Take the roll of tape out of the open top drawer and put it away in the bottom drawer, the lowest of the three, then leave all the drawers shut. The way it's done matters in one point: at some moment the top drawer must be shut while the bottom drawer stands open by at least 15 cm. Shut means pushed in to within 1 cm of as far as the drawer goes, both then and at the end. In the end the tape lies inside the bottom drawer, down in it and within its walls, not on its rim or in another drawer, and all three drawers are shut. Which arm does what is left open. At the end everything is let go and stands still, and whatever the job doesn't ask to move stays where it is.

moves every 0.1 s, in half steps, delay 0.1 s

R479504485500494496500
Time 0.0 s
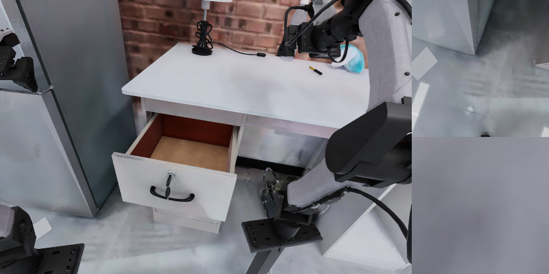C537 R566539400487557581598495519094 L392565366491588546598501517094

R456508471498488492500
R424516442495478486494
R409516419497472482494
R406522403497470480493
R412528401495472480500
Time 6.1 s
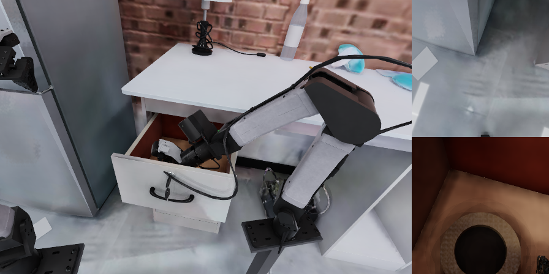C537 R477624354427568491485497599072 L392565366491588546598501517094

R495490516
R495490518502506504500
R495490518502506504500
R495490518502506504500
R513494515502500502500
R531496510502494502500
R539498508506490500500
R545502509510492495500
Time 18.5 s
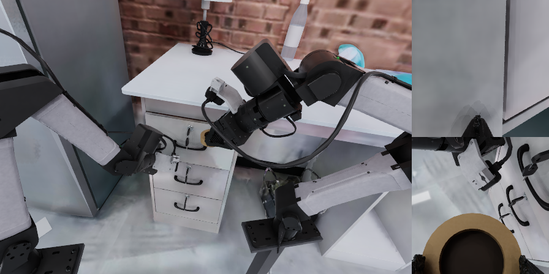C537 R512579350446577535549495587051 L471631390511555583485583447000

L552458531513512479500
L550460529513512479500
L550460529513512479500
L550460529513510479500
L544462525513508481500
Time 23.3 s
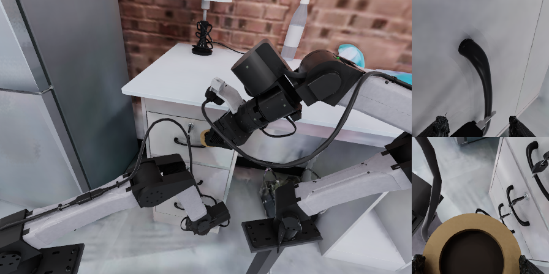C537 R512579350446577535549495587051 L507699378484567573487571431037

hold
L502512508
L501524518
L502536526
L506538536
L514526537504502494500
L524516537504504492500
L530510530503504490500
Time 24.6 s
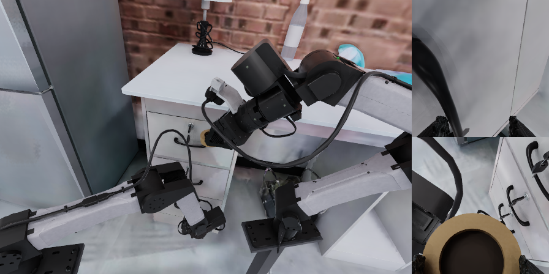C537 R512579350446577535549495587051 L502708380478564573481571432037

L532510528499502482500
L534510528499502480500
L532510528499502480500
L534510528497502480500
L532510528497502480500
L532510528497502480500
L532508530499502480500
L532508530499502480500
L532508530499502480500
L500500500500500500500
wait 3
L512490505500500492500
L523480509499502486500
L533478514497502482500
L543476521497502480500
L545474521495502480500
L543474519495502482500
L541474520495502482500
L541474520495502482500
L541474520495502482500
L541474520495502482500
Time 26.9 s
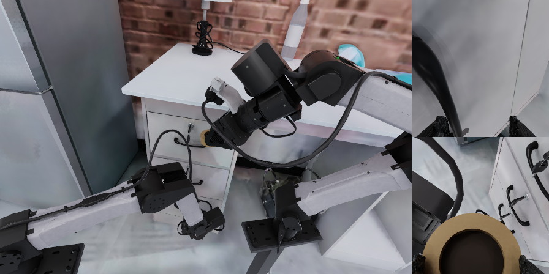C537 R512579350446577535549495587051 L502708380479564574482572433037

L541474520497502484500
L539476520499502484500
L539476520501502484500
L539476520501502484500
L539476520501502484500
L539476520501502484500
L539476520503502484500
L539476520503502484500
L539476520503502484500
L539476520503502484500
L500500500500500500500
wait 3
L505494490
L509486479
L516478471500500496500
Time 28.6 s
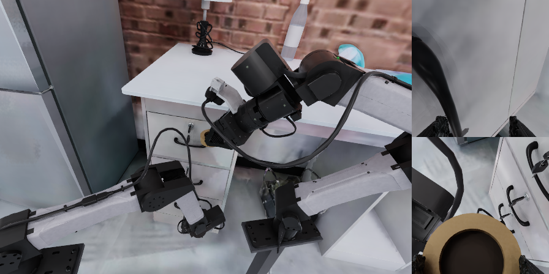C537 R512579350446577535549495587051 L502708380479566572483570431037

L522470465500502494500
L531462476502504492500
L540456496505504490500
L539460516505502488500
L534466528507502490500
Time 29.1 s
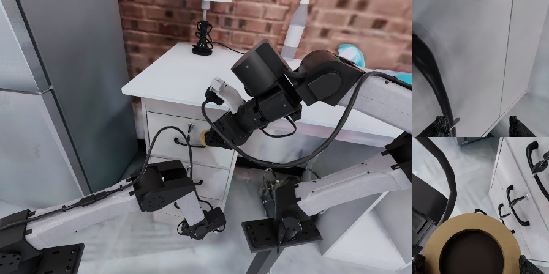C537 R512579350446577535549495587051 L503707377481568570484569429037

L530472528506502492500
L530472532508502494500
L530470528508502494500
L531472520508502496500
L525476511508502498500
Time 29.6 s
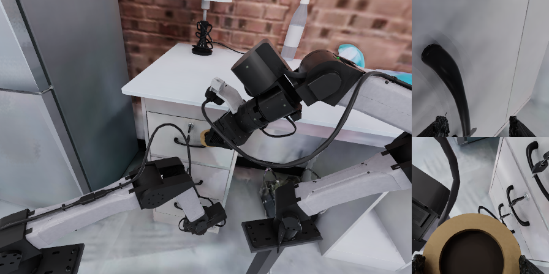C537 R512579350446577535549495587051 L504706380482569570486569429037

L525476511508502498500
L520478507506502498500
L518478507506502498500
L518480507506502498500
L516480507506502498500
L515482509506502498500
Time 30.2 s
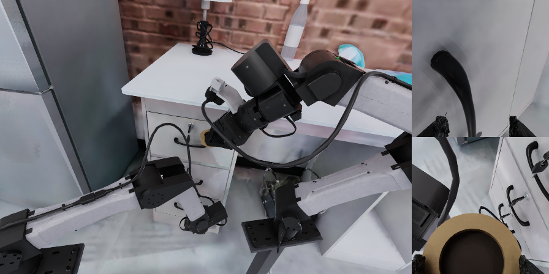C537 R512579350446577535549495587051 L505705380483569570487569429037

L510482507
L508486506
L506492504
hold
L498504496
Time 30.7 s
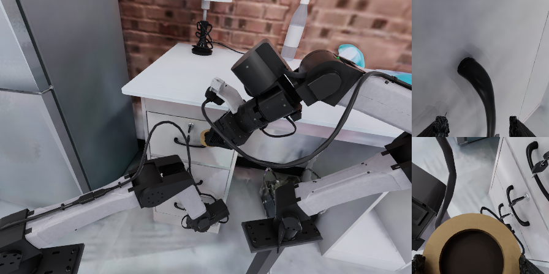C537 R512579350446577535549495587051 L507702382485568572487571431037

L498504496
L496506494
L496506494
L496506494
L494506494
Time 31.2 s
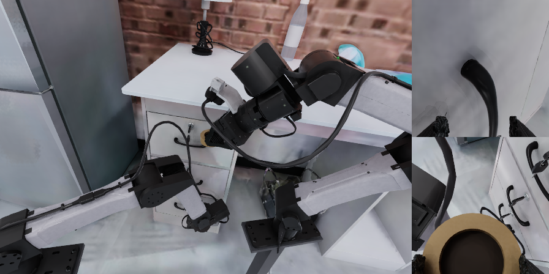C537 R512579350446577535549495587051 L508702382485567573488572431037

L494506496
L494506496
L494506496
L490512503498498504500
L486516507498498506500
L487524509498498506500
L485532513498498506500
L481540509498498506500
L470554504496498508500
L462562500495498510500
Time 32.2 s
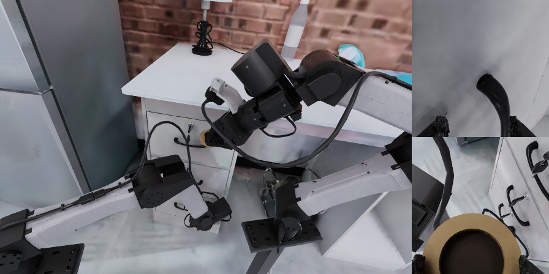C537 R512579350446577535549495587051 L511701383487566574489573432037

L464562502496498508500
L470550504496498506500
L478540505
L480534505
L480534505
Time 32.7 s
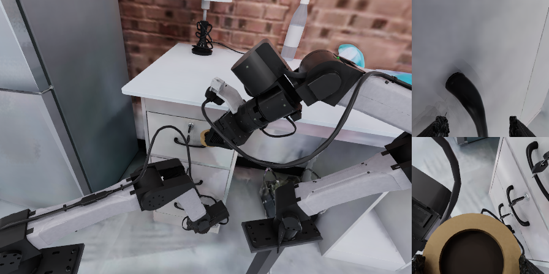C537 R512579350446577535549495587051 L508705383485567573486571431037

L478536503
L476536503
L476532501498496504500
L484520499
L496506500
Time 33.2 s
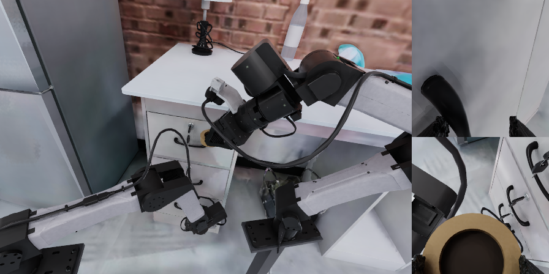C537 R512579350446577535549495587051 L505709383483567572486571431037

L506496502
L506494502
L504496500
hold
hold
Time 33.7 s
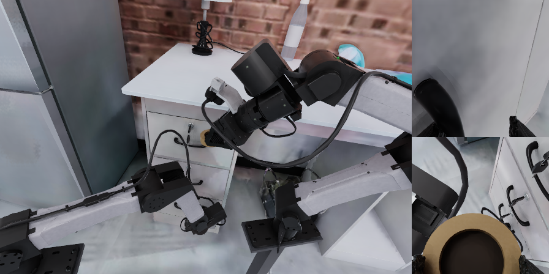C537 R512579350446577535549495587051 L506710384483567572486571431037

L500496500500500500464
L500494502500500500464
L502500496494502500484
L502504492488504503493
L500504472488504503492
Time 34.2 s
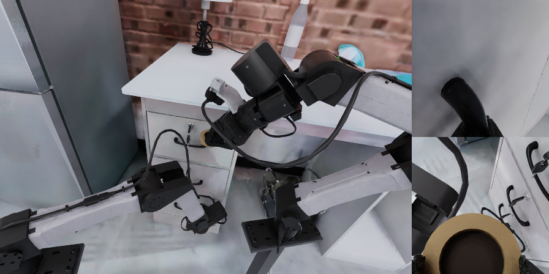C537 R512579350446577535549495587051 L506708386482564575489575434009

L497504454488506503492
R490522503 L491504424488504503492
R480544507500502498490 L486504397488504503492
R463584514498502494490 L480504371488504505492
R453612519497504490490 L480502359488504505492
R443628523498504492490 L477502351488504505492
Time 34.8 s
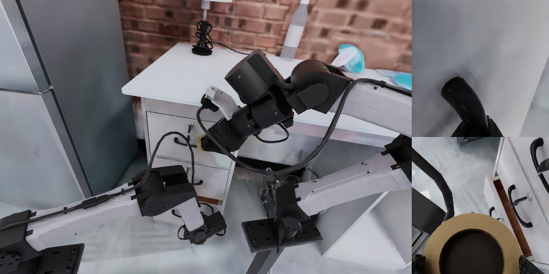C537 R510583350446577535549495587051 L504708377483564575489575434009

R435630524498502496490 L477502347488504505492
R435628526498502500490 L477502345488504505492
R435622526500502504490 L477500345486502503492
R435620526500502506490 L477500349486502503492
R439624524500500506490 L477498353484502503493
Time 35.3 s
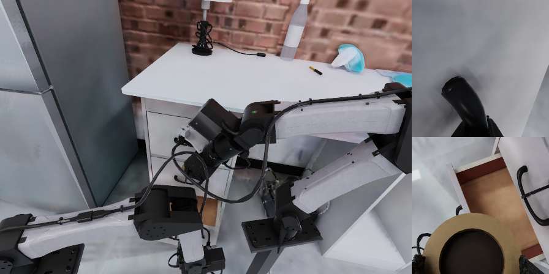C537 R500614355457584533551492586051 L500707350483561577489576437009

R445618523500500508490 L480498371484502505493
R451610521501500510490 L483498385482502505493
R459580516503500510490 L486498407482500505493
R467558512503500510490 L489498422484500505493
R478528507503498510490 L493498444484500505493
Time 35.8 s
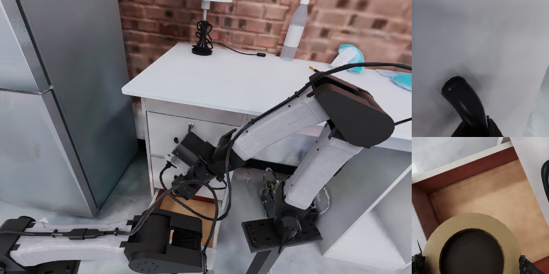C537 R493638359460585533552492585051 L498707332484562577489576436009

R492516502500500508490 L496498460486500505493
R504514498 L498498470486500505493
R510516495 L498498472486500505493
R516520495 L498498472486500507493
R518522493498500494490 L498498472486500507493
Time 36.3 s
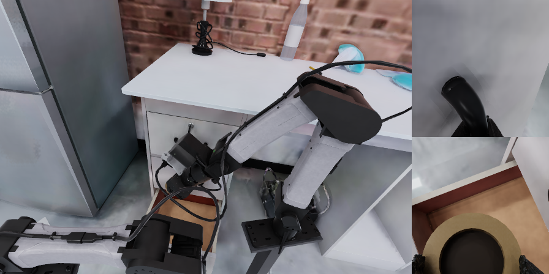C537 R489638360454582534552493585051 L497707330484562577489576436009

R516520495498500494490 L498498474486500507493
R510512497 L499498478486502505493
R504506498 L499498484488502505493
L501498488490502505493
L502498492494502502493
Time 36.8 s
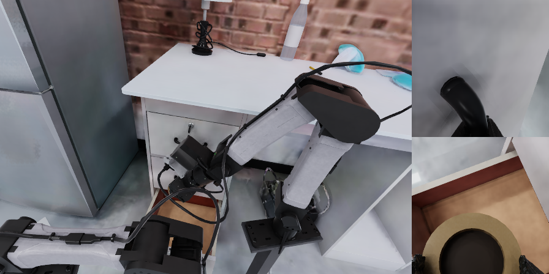C537 R491640359456583533552493585051 L497707327483565574488573433009

L502498496
hold
L502498502
L504498504
L502498506
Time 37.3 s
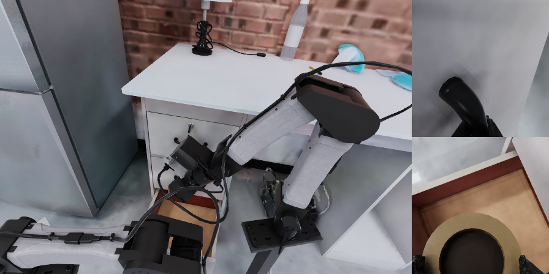C537 R491640359456583533552493585051 L496708326482567572488571430009

L504498506
L504498506
L504498506
L502500504
L502500504
R494524504 L502500504
R489548509500502500490 L502500504
R479586515502506500490 L502500504
R469606522502510504490 L502500504
R458614531505512510490 L502500504
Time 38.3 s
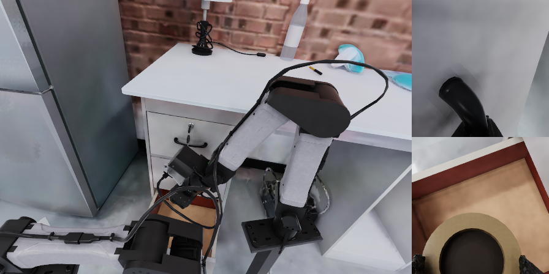C537 R491652360461586532551491585051 L496708326482568571488570430009

R448610537509516515490 L502500504
R437602544511516523490 L502500504
R425596551514518529490 L502500504
R425594551516516533490 L502500504
R433598550516518531490 L502500504
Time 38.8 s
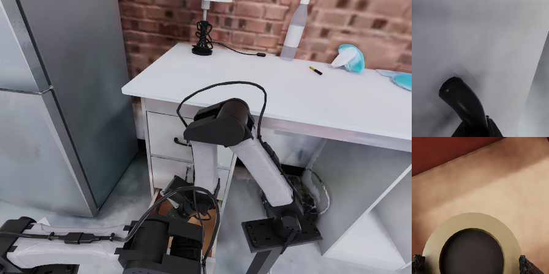C537 R489683362465588533555490583051 L496708326482568571488570430009

R445604547516516531490 L502500504
R451606547516518531490 L502500504
R461604544516516529490 L502500504
R466602542516516529490 L502500504
R470578536514514525490 L502500504
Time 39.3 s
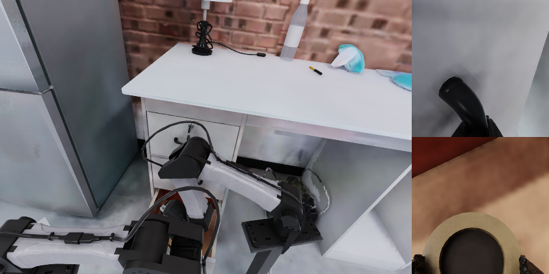C537 R484711366459582540561492579051 L496708326482568571488570430009

R476558532511512521490
R478530527509512517490
R479516525509510513490 L502500504
R485504521507510510490 L502500504
R491500517506508508490 L502500504
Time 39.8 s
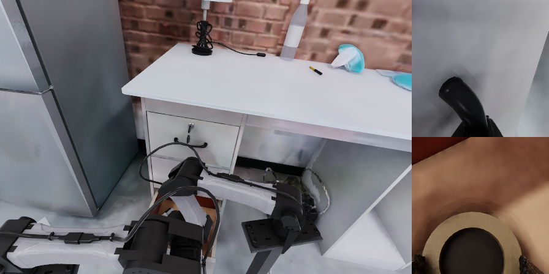C537 R482723369453577544563495577051 L496708326482568571488570430009

R497498514504508504490 L502500504
R499500514504508504490 L502500504
R499498514504508504490 L502500504
R499498514504508504490 L502500502
R499498512504506504490 L502500504
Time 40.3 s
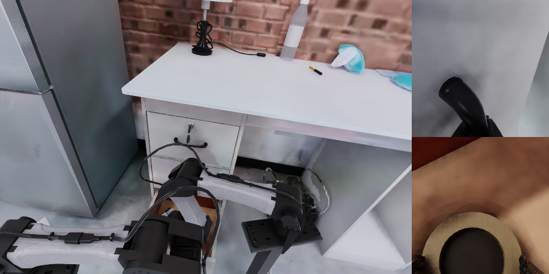C537 R481723369453576545564495577051 L496708326482568571488570430009

R498498508 L502500504
R498498506 L502500504
hold
hold
hold
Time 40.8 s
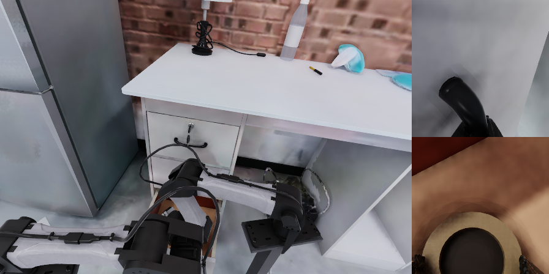C537 R481723371453574547566494575051 L496708326482568571488570430009

L502498504
L502500502
R500502498500500498522 L502500502
R500502498500500498522 L502500504
R500502498500500498516 L502500504
L502498502
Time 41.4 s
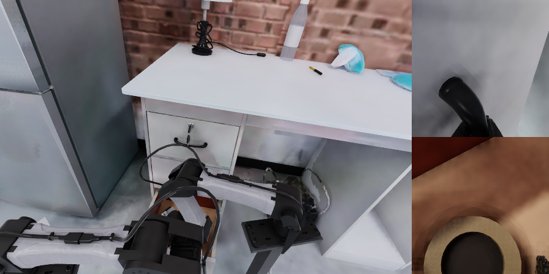C537 R481723371452574548566494575071 L496708326482568571488570430009

R502502498
R502502498
R502502498
R502502498
R506476494
R508450492
R509402489498498498500
R495356490498496500500
R479320491498494506500
R477312489498494508500
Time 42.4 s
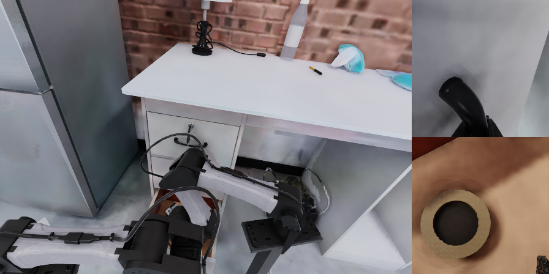C537 R488715369458578546566492574072 L496708326482568571488570430009

R495320478496492502500
R512334469494490496500
R526342464492488492500
R532346462491486490500
R542352457489484489500
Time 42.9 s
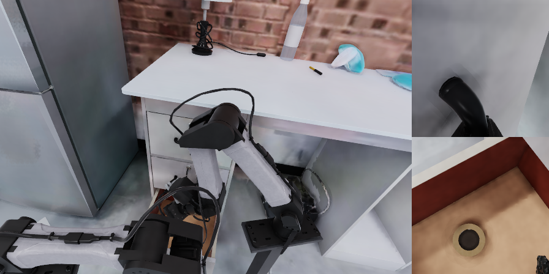C537 R487673368454576546566494575072 L496708326482568571488570430009

R551358453489484485500
R567368448489482481500
R579378443489480477500
R591388440488480473500 L506500526
R594394438488480471500 L509500550
